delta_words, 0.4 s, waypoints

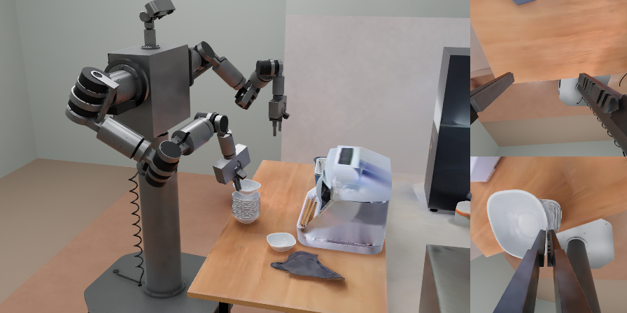R 12 756 1736, 20 94 28, -63 34 -70, 3. L 191 672 2182, 0 100 -1, -35 -1 -94, 78. Camera 922, 0 34 94, 100 0 0

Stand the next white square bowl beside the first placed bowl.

R right 5 up 7 near 92 tipaway 0 close 3
